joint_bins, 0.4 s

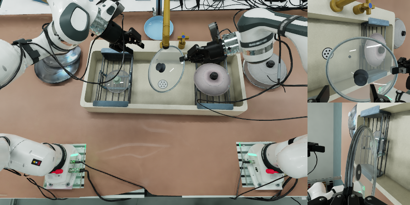R joints 23 -5 6 -135 87 124 -36, 406 -89 325, -6 91 -40, 4 -40 -91, 4. L joints -17 -7 -14 -122 -48 125 -3, 434 111 364, -3 -64 -77, -3 -76 64, 65. Camera -38 30 1035, 32 1 -95, 0 -100 -2

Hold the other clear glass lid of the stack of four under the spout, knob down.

130 135 130 130 143 131 119 0 128 128 128 128 128 128 128 187
